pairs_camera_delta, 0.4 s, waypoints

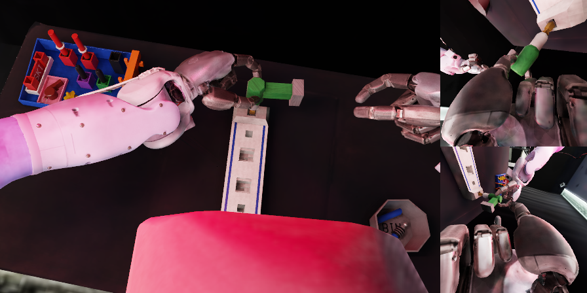R 226 -63 576, -88 12 47, -35 50 -79, 36, tips -54 -66 200, -49 -110 200, -28 -75 101, -8 -76 93, 11 -84 84. L 67 -109 702, 77 26 59, 7 -94 33, 31, tips -49 75 196, -48 117 195, -28 79 96, -7 80 91, 13 87 82. Camera 790, 0 -34 -94

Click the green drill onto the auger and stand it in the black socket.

R: position x=+0 y=+0 z=+0 rotation rx=-0.1 ry=+0.0 rz=+0.0 grip=+3 thumb thumb_x=+0 thumb_y=+0 thumb_z=+0 index index_x=+0 index_y=+0 index_z=+0 | L: position x=+0 y=+2 z=+6 rotation rx=+0.0 ry=+0.0 rz=-0.1 grip=-31 index index_x=+0 index_y=+0 index_z=+0 ring ring_x=+0 ring_y=+0 ring_z=+0
